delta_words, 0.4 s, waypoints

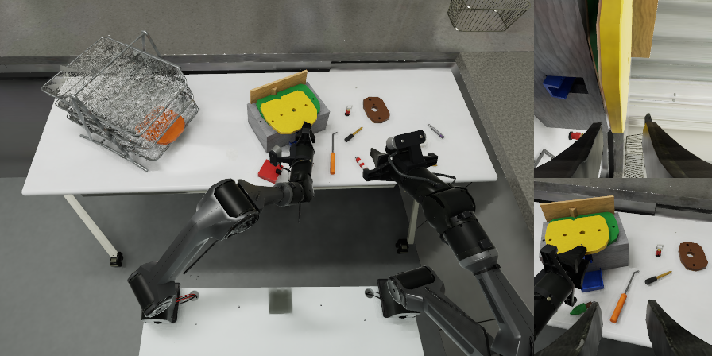R 265 610 408, -22 48 85, 97 -1 26, 32. L 123 775 591, 16 7 99, -4 -100 7, 31. Camera 895, 1 87 49, 100 -1 0

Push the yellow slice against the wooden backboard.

R right 0 open 1 L left 11 up 8 away 9 ccw 1 open 1
